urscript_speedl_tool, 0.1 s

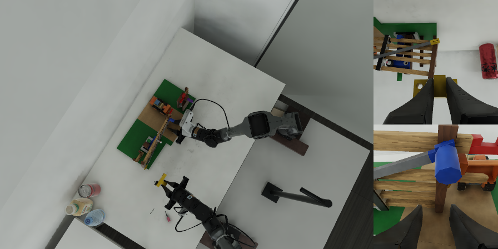R -66 1406 229, -83 45 33, 43 13 89, 32. L -86 1273 -36, -69 56 46, -55 0 -83, 14. Camera 1440, 0 99 17, 100 0 0

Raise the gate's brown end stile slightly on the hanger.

speedl(in_tool([0.000, 0.000, 0.000, 0.00, 0.00, 0.00]), a=5) # right
rq_move(163) # right
speedl(in_tool([0.000, 0.000, 0.000, 0.00, 0.00, 0.00]), a=5) # left
rq_move(255) # left
